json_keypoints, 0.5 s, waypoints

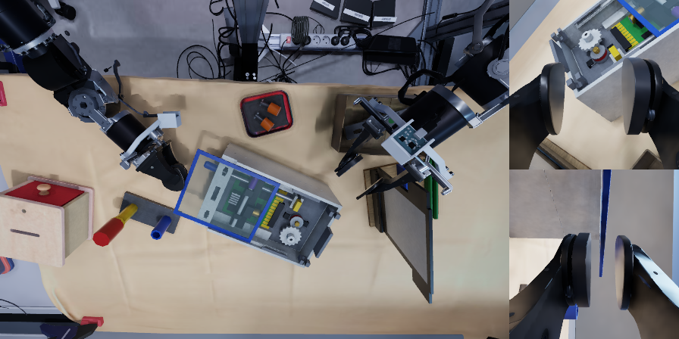R 326 -148 105, 72 69 0, 0 0 100, 15. L 288 143 198, 75 -62 -23, -65 -62 -45, 37. Camera 148 1 553, 32 -1 -95, -1 100 -2
{"right": {"points": [240.0, -231.5, 104.7, 326.5, -148.3, 87.5, 326.4, -148.3, 122.7]}, "left": {"points": [197.6, 217.5, 225.4, 269.5, 125.8, 185.0, 306.1, 160.9, 210.3]}}

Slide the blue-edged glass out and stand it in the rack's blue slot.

{"right": {"points": [243.2, -211.9, 103.5, 329.4, -128.4, 85.2, 329.4, -128.3, 121.4]}, "left": {"points": [197.4, 217.5, 225.2, 269.3, 125.9, 184.8, 305.8, 160.8, 210.0]}}
